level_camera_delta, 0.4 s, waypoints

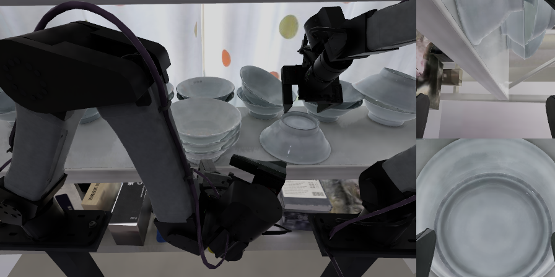R 254 291 540, 4 74 68, 100 -1 -4, 86. L 131 352 329, 41 12 90, 20 -98 4, 86. Camera 408, -1 59 81, 100 1 0

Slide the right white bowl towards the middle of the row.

R502522522501501500501 L504502500500501500501
